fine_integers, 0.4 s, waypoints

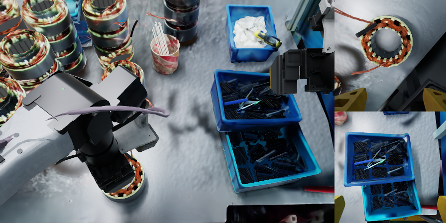R 272 -278 318, 50 -1 -86, -3 -100 -1, 94. L 184 81 173, 4 -1 -100, -86 -51 -3, 56. Camera -15 -21 715, 50 -2 -86, -4 -100 0
27231,-27806,31795,-30319,464,-8166,9400,18422,8053,17291,-27199,15477,-690,5551

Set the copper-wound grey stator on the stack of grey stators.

27232,-27806,31798,-30319,464,-8168,9400,16916,6197,5450,-26164,17130,146,5500
